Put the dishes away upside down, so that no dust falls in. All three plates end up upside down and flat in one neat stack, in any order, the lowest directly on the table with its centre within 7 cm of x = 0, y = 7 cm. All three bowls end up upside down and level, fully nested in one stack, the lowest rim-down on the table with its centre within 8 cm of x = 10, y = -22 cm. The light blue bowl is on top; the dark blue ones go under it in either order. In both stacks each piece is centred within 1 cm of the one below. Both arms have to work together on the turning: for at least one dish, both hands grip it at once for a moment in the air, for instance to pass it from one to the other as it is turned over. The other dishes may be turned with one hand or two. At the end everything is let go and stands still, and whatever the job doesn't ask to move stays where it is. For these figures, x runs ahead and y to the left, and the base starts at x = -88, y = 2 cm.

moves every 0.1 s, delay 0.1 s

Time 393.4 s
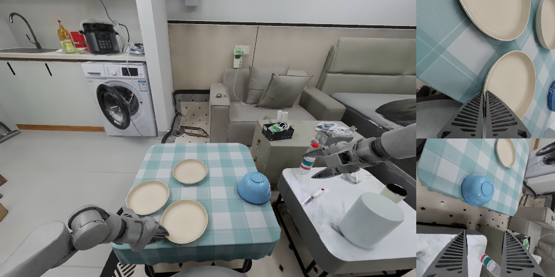C534 R603616375480578559470438572078e631562244 L466675336539582542559443557003e390579231 E500533

L502461498510500490498
L504445495514501485498e489473460
L508445494520508491498e492475462
L511449496525513498498
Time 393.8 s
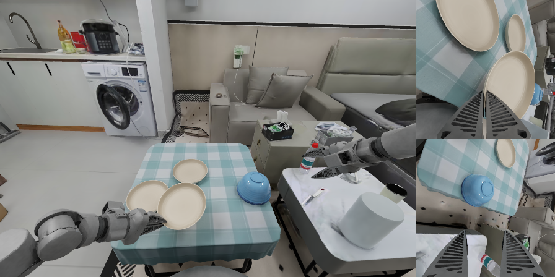C534 R603616375480578559470438572078e631562244 L465653339551564558551424539003e387573222 E500533

L515460503527518507498
L515473507527519514498
L514477512528519517498
L513478514529518518498
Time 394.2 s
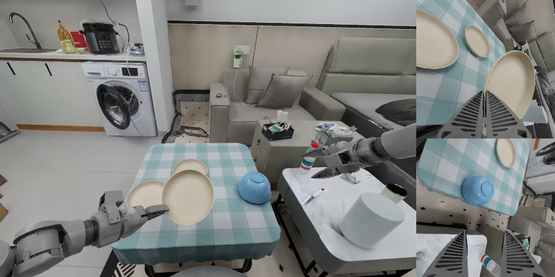C534 R603616375480578559470438572078e631562244 L469641343557548566569428492003e386569216 E500533

L514480514529517520498e501502502
L514481515528515521498e500502504
L514481516528514520498
L513481517530514521498
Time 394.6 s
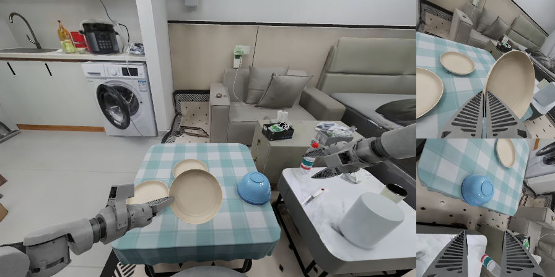C534 R603616375480578559470438572078e631562244 L473636350559538571580464452003e386570218 E500533

L512484517529512523498
L511486517529511523498
L510487519529509524498
L509490519529508525498
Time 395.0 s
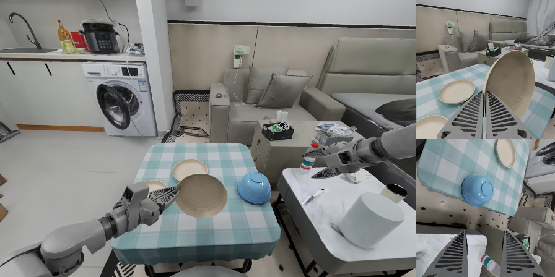C534 R603616375480578559470438572078e631562244 L476633358559529575574516435003e386571224 E500533

L510490520529507526498
L509492520529506526498e506514518
L508493521529505526498e508516517
L508495521528504526498
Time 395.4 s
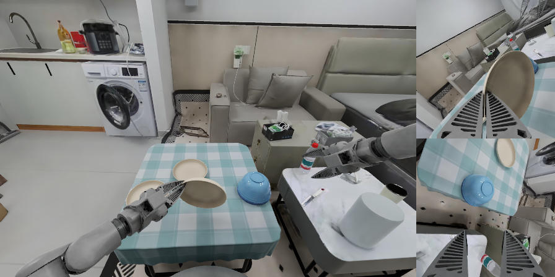C534 R603616375480578559470438572078e631562244 L479631366558520579552567446003e387576232 E500533

L508496522528502527498
L507497522528500527498
L505499522526499527498
L504499522525499526498
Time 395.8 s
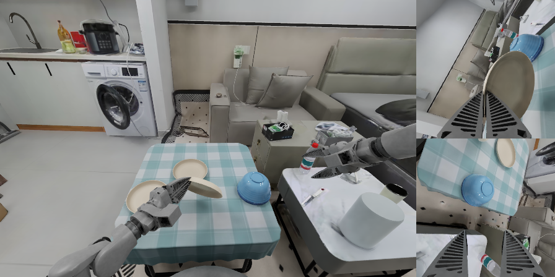C534 R603616375480578559470438572078e631562244 L483630373555510583516596477003e392582239 E500533

L501498518519499518498
L499498514512498511498
L499498508506498506498
L498498504
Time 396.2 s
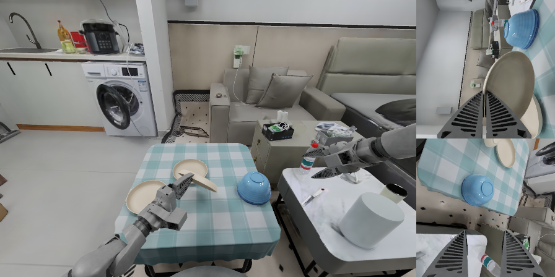C534 R603616375480578559470438572078e631562244 L484629378552504585497600496003e395586243 E500533

L498499502
L498500501
L498500501
L498500501
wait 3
L500510500
L500520499
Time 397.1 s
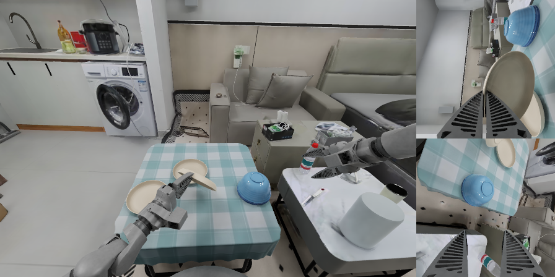C534 R603616375480578559470438572078e631562244 L483630378552504586497600497003e396588243 E500533

L501524499
L501522500
L496519493500501499514
L491516485500501499510
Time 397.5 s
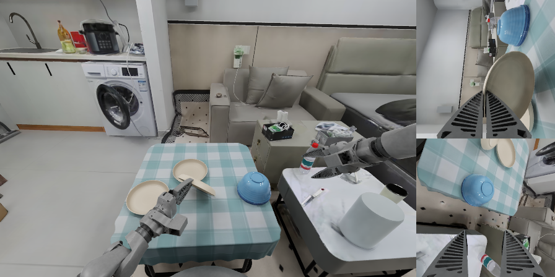C534 R603616375480578559470438572078e631562244 L483638377552503586497600498005e398590244 E500533

L487523476500501500515
L484531471500500500508
L486537471499500500512
L487539474498500500508
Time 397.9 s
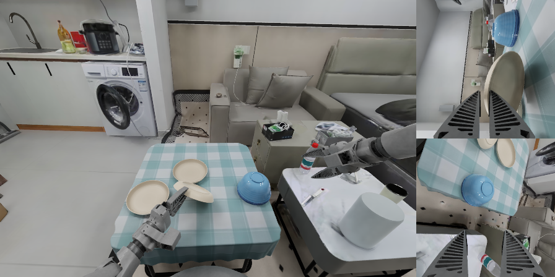C534 R603616375480578559470438572078e631562244 L477648368552502586498600499022e398590241 E500533

L490540478495501502512
L491542481491501505509
L494536487488500507509
L496531491485500508506
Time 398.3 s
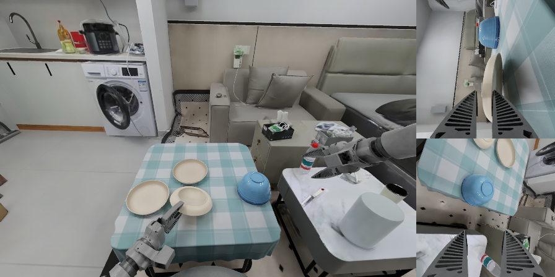C534 R603616375480578559470438572078e631562244 L474664360552514584492599489034e398590239 E500533

L497522495486500508507
L497519496487500508505
L494515492490500506500
L492510488492500504500
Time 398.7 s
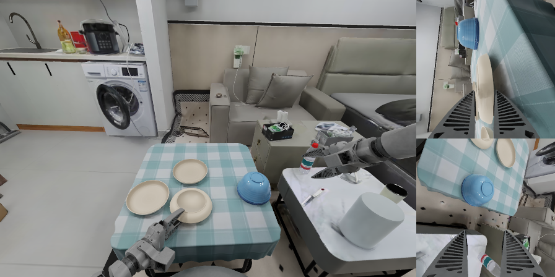C534 R603616375480578559470438572078e631562244 L472671358550534580482594472040e394585238 E500533

L490507485495500502500
L490503484
L493503489
L497502495
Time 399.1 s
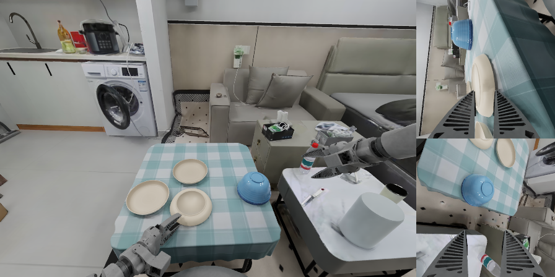C534 R603616375480578559470438572078e631562244 L470673354549538579480593468040e392582237 E500533

hold
hold
hold
L497490497
L495480493
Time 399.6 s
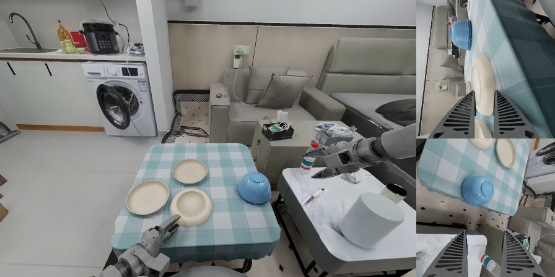C534 R603616375480578559470438572078e631562244 L469671353549537579480593468040e390579236 E500533

L493466496496499502500
L490455501493497503500
L497474529488495506500
L503504552482494508500
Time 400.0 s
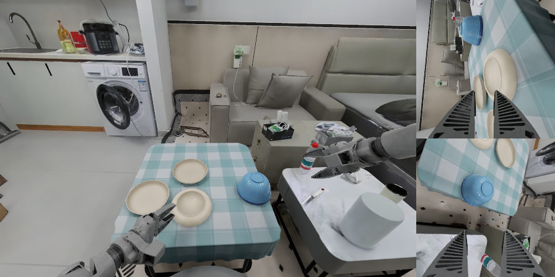C534 R603616375480578559470438572078e631562244 L465660356543549576477587457040e386573239 E500533

L504500577483492507495
L505493584485492507494
L505492585486492506494
L505489586487492506500
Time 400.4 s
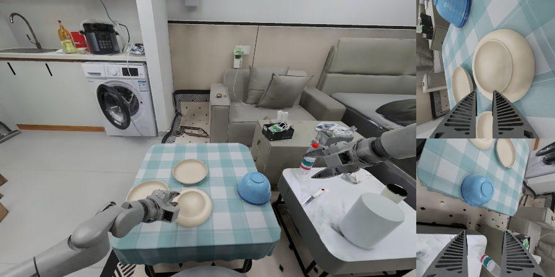C534 R603616375480578559470438572078e631562244 L465666381528573563474569432033e394580258 E500533

L505489566491494505500
L506486549495496503500
L503493523497498501500
L502495510
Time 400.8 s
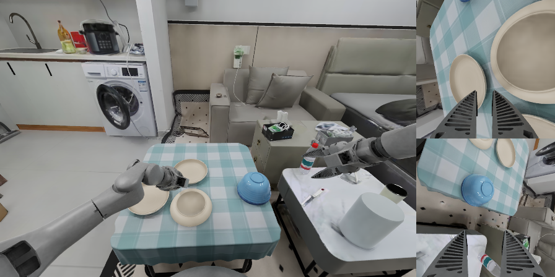C534 R603616375480578559470438572078e631562244 L466664400521580556476560424032e405582278 E500533

hold
hold
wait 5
L502509503496501502500
L503517507491501504500
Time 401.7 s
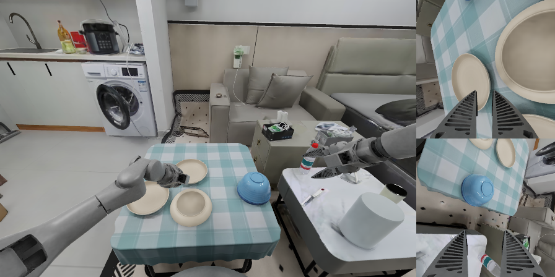C534 R603616375480578559470438572078e631562244 L466666400520582554475557422032e408581282 E500533

L505519515492500503494
L507519520495500501494
L507518516498500500494
L506514515
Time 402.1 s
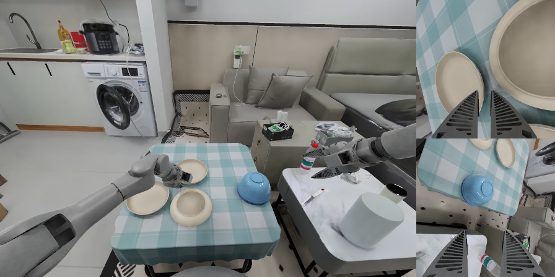C534 R603616375480578559470438572078e631562244 L467675405517587546473549417024e415580290 E500533

L504508508501500500476
L502501503500500500478
L501498502
hold
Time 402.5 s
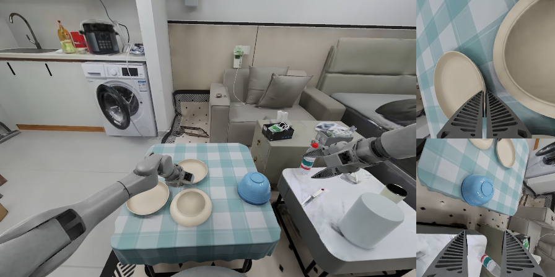C534 R603616375480578559470438572078e631562244 L468677407517587546473549417004e417580292 E500533

hold
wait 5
L500491500504500499497
L500481500507500497497
L497461501514499495497
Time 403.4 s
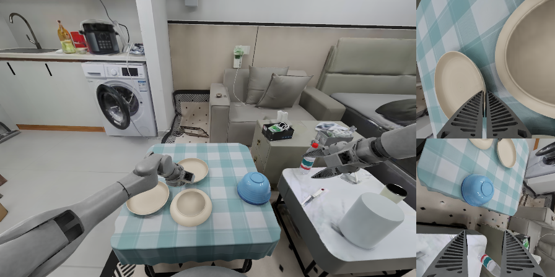C534 R603616375480578559470438572078e631562244 L470673408519584550473554420004e414581288 E500533

L496445501519499494497
L497442493518493485497
L498444487514487477497
L501463479505483471497
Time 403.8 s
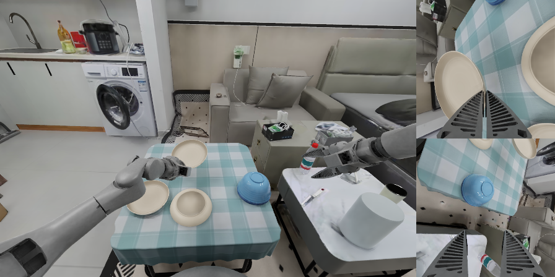C534 R603616375480578559470438572078e631562244 L469647408528563572494576435004e406586273 E500533

L505476476499482467497
L506483477496482466497
L507485477494482465497
L506486478494483464497
